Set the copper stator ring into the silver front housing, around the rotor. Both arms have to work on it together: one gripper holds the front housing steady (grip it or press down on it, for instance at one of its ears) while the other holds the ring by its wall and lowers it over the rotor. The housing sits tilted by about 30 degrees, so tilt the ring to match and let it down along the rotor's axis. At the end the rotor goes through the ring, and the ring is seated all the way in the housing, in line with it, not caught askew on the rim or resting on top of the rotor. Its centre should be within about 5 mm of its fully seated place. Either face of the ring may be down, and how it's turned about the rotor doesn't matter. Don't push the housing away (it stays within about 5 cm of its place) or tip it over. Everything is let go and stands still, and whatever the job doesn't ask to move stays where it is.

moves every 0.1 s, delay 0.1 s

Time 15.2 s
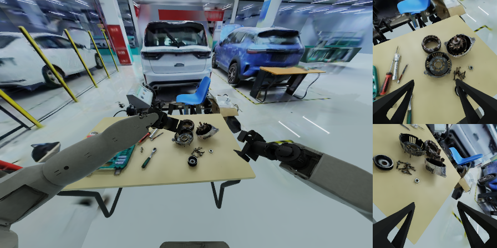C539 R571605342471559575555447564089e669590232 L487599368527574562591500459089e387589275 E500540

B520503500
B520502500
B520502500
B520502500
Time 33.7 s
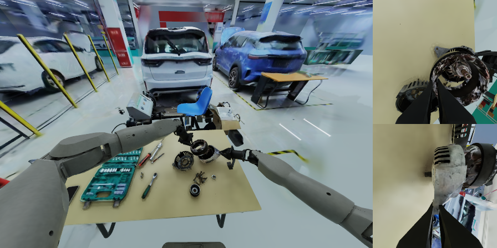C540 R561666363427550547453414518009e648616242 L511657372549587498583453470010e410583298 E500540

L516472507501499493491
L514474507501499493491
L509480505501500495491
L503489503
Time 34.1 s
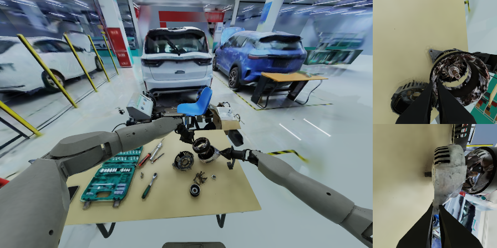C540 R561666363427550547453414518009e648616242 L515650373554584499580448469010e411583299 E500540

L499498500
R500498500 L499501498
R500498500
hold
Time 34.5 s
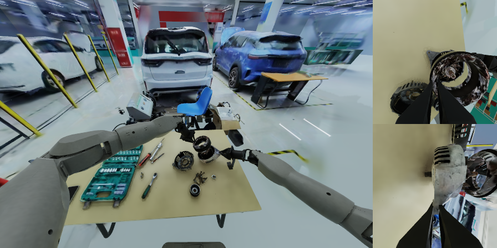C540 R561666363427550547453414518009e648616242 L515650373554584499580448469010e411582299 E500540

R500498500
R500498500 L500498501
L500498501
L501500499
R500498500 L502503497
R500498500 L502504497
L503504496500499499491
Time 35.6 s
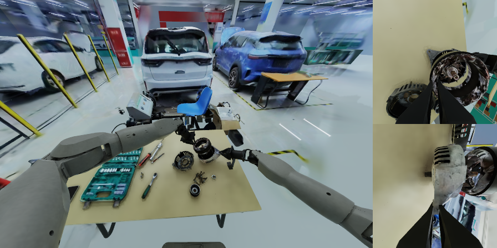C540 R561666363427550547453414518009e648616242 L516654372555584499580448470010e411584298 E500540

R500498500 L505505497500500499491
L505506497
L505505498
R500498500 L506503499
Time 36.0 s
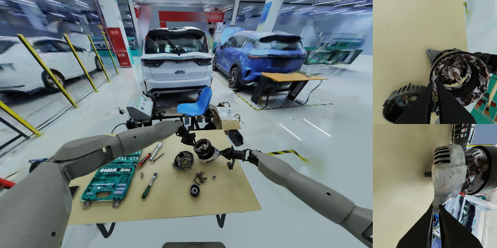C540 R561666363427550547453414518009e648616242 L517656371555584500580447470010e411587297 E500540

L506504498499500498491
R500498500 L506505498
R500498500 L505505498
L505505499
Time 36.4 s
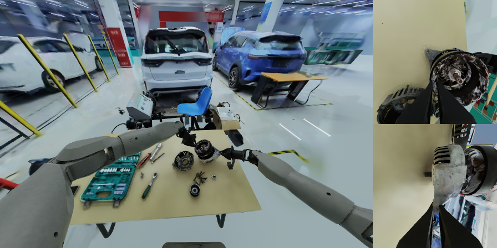C540 R561666363427550547453414518009e648616242 L518658370556583499579446470010e412588297 E500540

L506504499500500498491
L506504499
R500498500 L505505498499500498491
R500498500 L505505498
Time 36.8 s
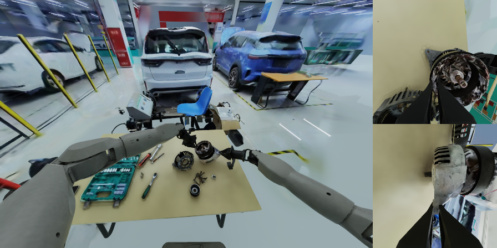C540 R561666363427550547453414518009e648616242 L519661370557582499578445471010e413590297 E500540

R500498500 L506504498499500498491
L506504498
L506505498
L506503498
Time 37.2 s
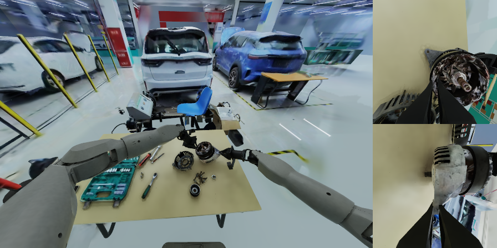C540 R561666363427550547453414518009e648616242 L520663370559581498577443471010e414591297 E500540

L505504498
L506505498
L505503499
L505503498
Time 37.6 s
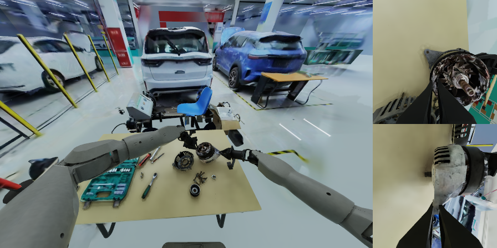C540 R561666363427550547453414518009e648616242 L521665369559581498577443471010e415592297 E500540

L505503497
L505504497
L505504497501500501491
L506505496
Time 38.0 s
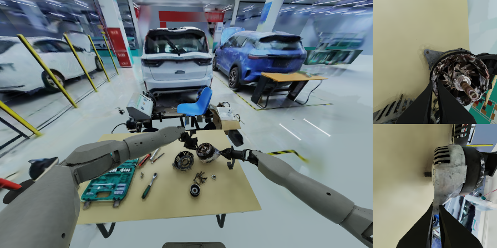C540 R561666363427550547453414518009e648616242 L522666370559581499577444471010e415593297 E500540

L507506494501501502491
L507508493
L508509493500501502491
L507509492
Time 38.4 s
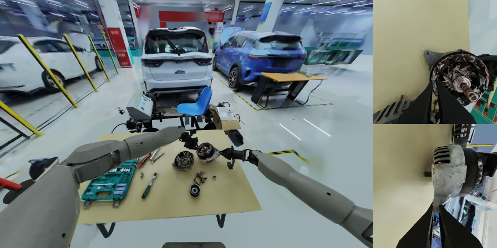C540 R561666363427550547453414518009e649616242 L522666370558582500578445470010e415593297 E500540

L507508492
L506508492
L506509492
L506508492
L506508492
L506508492
L506509492
L504505494
L502501495
L501498496
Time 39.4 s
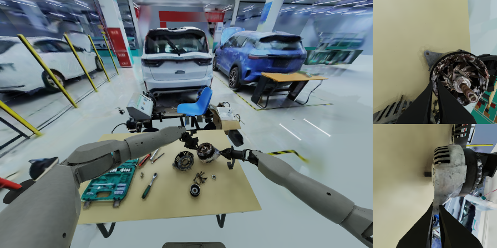C540 R561666363427550547453414518009e649616242 L522666370557582500578445470010e416593297 E500540

L499494497
L497491498
L497488501
L494483505
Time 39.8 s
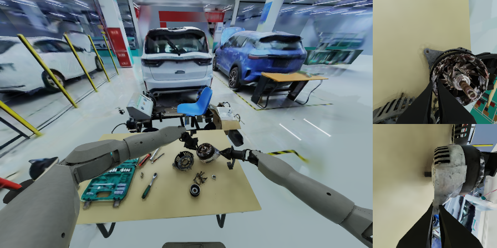C540 R561666363427550547453414518009e649616242 L521664369557582499579446470010e415591297 E500540

L492479506
L491476506501500501491
L491474506
L490475506
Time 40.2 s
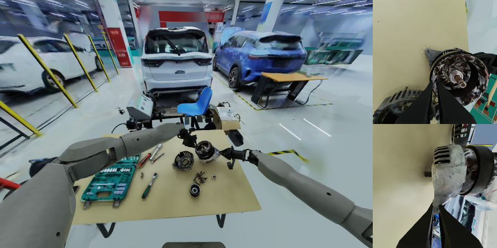C540 R561666363427550547453414518009e649616242 L518658371555583499579447470010e412588297 E500540

L490475506
L493484505
L498491502
L502496500
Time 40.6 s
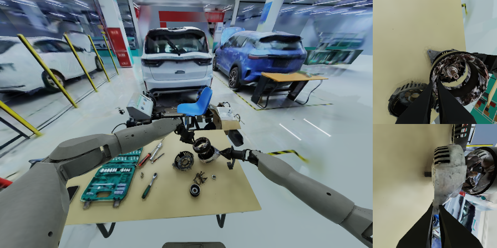C540 R561666363427550547453414518009e649616242 L514652373555583500579447470010e410585297 E500540

L503498499
L502498499
L503498499
L502498499
R500498500 L502498499
hold
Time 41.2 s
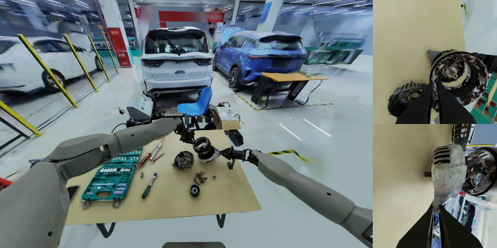C540 R561666363427550547453414518009e649616242 L515652372556583500579447470010e410585297 E500540

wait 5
L500498500
hold
hold
L501501499
L502503498499500499491
L503504498
L503506497
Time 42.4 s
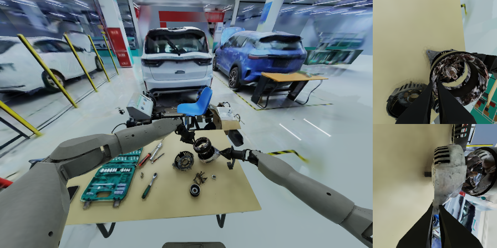C540 R561666363427550547453414518009e649616242 L516653372556583499579446470010e410586297 E500540

L503506498
L503505499
L503505499
R499498500 L503505499500500499491
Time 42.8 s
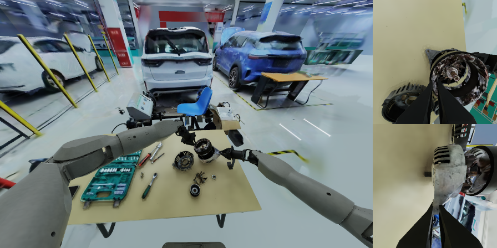C540 R561666363427550547453414518009e649616242 L517655371556583499579446470010e411587297 E500540

L503505499
L503506499499500499491
L503506499
L503505499
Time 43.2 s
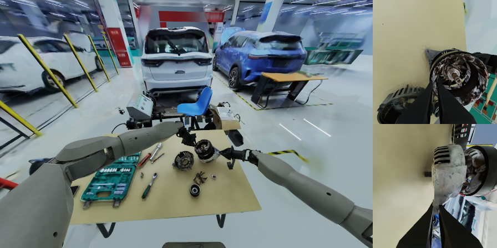C540 R561666363427550547453414518009e649616242 L518658371557582499578445471010e412588297 E500540

L503505499500500498491
L503506499
L502506499499500498491
L502505499
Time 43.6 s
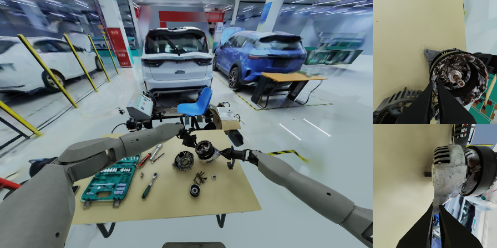C540 R561666363427550547453414518009e649616242 L519660370558581498578444471010e413590297 E500540

L504504499499500498491
L504504499
L504504498
L504505498499500498491
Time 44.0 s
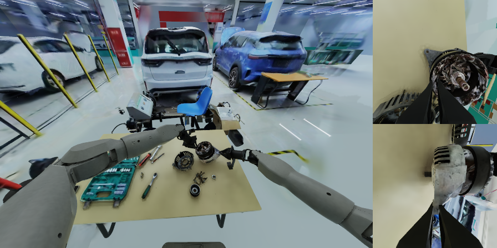C540 R561666363427550547453414518009e649616242 L520662370559581498577443472010e414591297 E500540

L504504499
L504505499
L504505499
L504502498
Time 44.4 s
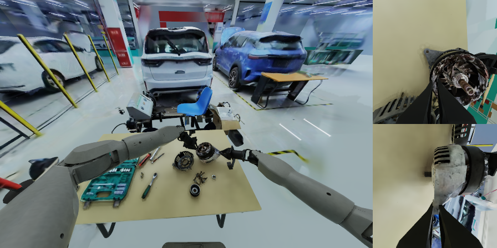C540 R561666363427550547453414518009e649616242 L522665369560580497576442472010e415593297 E500540

L503503498
L503503498
L504504498501501501491
L504504497
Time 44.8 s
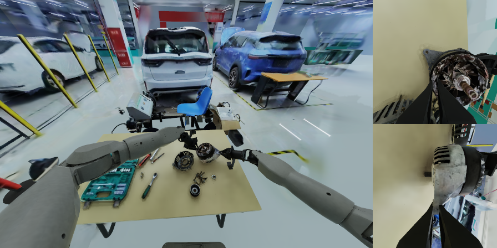C540 R561666363427550547453414518009e648616242 L522666369560580498576442472010e415594297 E500540

L504505496501501502491
L504505495
L504504496500500502491
L503505496
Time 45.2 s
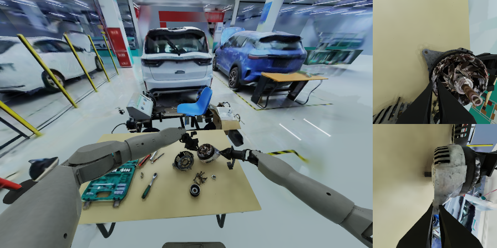C540 R561666363427550547453414518009e648616242 L523668369558581499578444471010e416594297 E500540

L503503496
L502502497
L502501496
L502502496
L502502496
L502501496
L502501497
L501501497
L501501497
L501501498500501500514
L500501498500501500509
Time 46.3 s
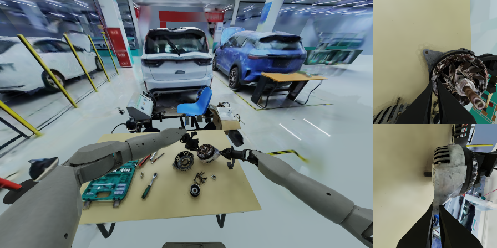C540 R561666363427550547453414518009e648616242 L524668369558582499578444471010e416594297 E500540

L498501499500501500507
L498499499
L496497499
L495495500
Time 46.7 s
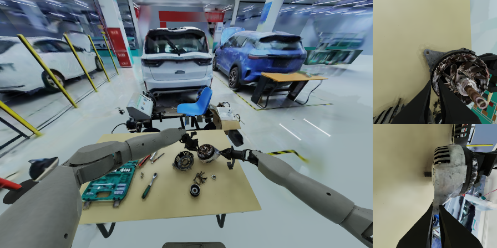C540 R561666363427550547453414518009e648616242 L523668369558581499577444471016e416594297 E500540

L494493501
L493491502
L492489502
R501498501 L500500500
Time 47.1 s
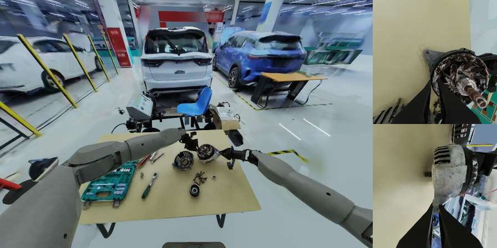C540 R561666362427549547453413518009e648616242 L523668369559581499577444471016e416594297 E500540

R502498501 L500500500
R502498501 L499498501
R501498501 L498499500
R501498501 L498499500
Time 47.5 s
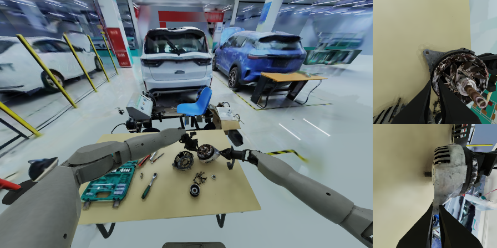C540 R560666362427549547453413518009e648616242 L523668369559581499577443471016e416594297 E500540

R501498501 L497501500
R501498501 L495503501
R501498501 L494505501
R501497501 L494506502
R501498500 L494506501
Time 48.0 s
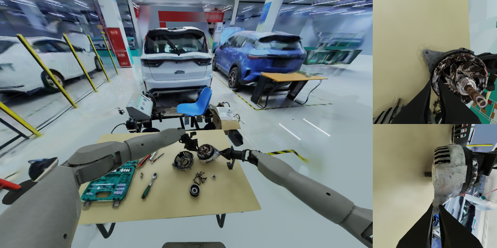C540 R560666362427549547453413518009e648616242 L523668369560580498576442471016e416594297 E500540

R501498500 L493505501
R500498500 L493505501
R500498500 L493505501
R500498500 L493505501
L493505501
L494505501
L494505501
L494504501
L495503501
L495503501
L496502501
L497502500
L498501500
L498501500
L498501500
hold
L497497500
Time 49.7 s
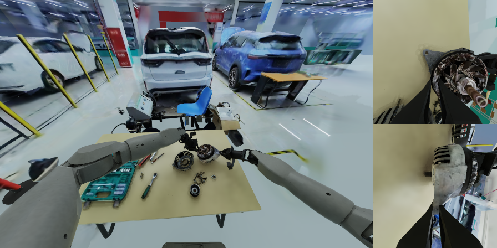C540 R560666362427550547453414518009e648616242 L523668369560580498576442470017e416594297 E500540

L495494501
L494492502
L493489503
L493489504
L492486505
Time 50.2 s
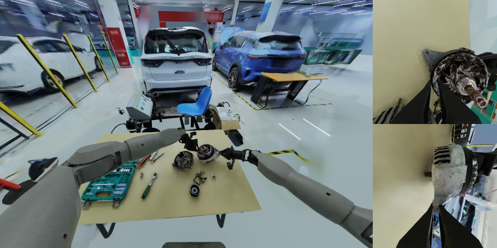C540 R560666362427549547453414518009e648616242 L522668368559581498577443470017e416594297 E500540

L490483506
L489480506
L487478508
R501498501 L500500500500500500500 B500500500
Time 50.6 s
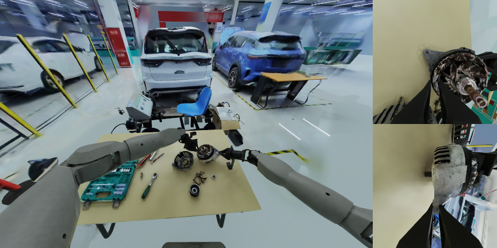C540 R560666362426549546453413518009e648616242 L522668368558581498577444470017e415594297 E500540

R501498501 L500500500
R502499501 L503500500
R502499501
R501498501 L502499499499500499483
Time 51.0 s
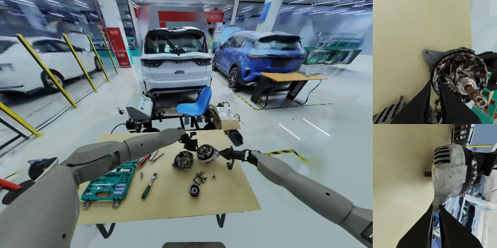C540 R560666362426549546453413518009e648616242 L522668368558582498577444469017e415593297 E500540

R501498501 L504498499499500499483
L501499500500500500491
R501498501 L500499499500500500491
L500499499499499500491
hold
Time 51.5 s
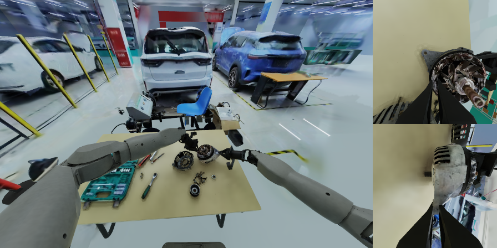C540 R560666362426549546453413518009e648616242 L522668368558581498577444469010e416594297 E500540

hold
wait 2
L500498500499500498491
L500497500499500497491
L499497500499500496491
